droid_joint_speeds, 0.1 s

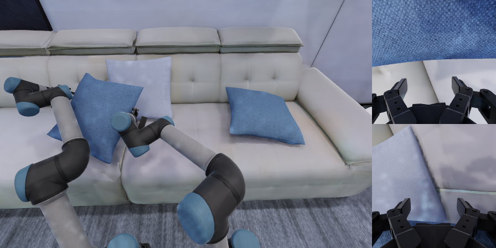R joints -139 -72 80 -141 -116 140, 541 258 182, 74 7 -67, -64 35 -68, 73. L joints -149 -48 34 -96 -130 143, 717 654 199, 55 -42 -72, -65 32 -69, 71. Camera -200 0 850, 73 -2 -69, -3 -100 0

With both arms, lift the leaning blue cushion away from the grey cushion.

[0.00, 0.00, -0.01, 0.01, 0.00, 0.00, 0.14, 0.00, 0.01, -0.04, 0.03, 0.00, 0.00, 0.16]
